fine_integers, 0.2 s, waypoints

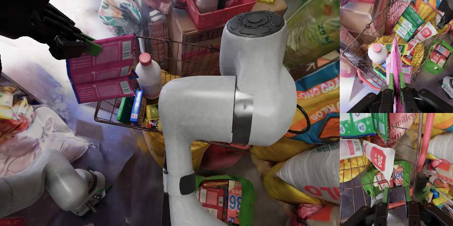R 447 -128 623, 10 -24 -97, 37 -89 26, 29. L 313 201 845, 53 -25 -81, -39 -92 3, 12. Camera 184 -80 1122, 34 25 -91, 59 -81 0
44730,-12794,62344,28251,5619,692,2940,31319,20140,84538,27973,-5596,8973,1246

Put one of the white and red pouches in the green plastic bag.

44306,-12702,61879,27924,5355,586,3002,31427,19186,85600,27391,-5667,9182,41
